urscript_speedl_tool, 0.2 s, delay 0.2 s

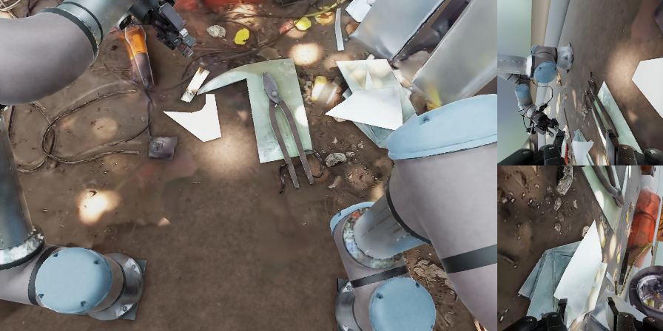R 441 785 410, -33 50 80, -35 -85 39, 45. L -142 696 604, 74 36 -57, -29 93 22, 47. Camera 897, 1 93 38, 100 -1 0

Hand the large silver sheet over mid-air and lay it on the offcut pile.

speedl(in_tool([-0.002, -0.001, 0.001, 0.00, 0.00, 0.00]), a=5) # right
rq_move(125) # right
speedl(in_tool([0.000, 0.000, 0.000, 0.00, 0.00, 0.00]), a=5) # left
rq_move(121) # left
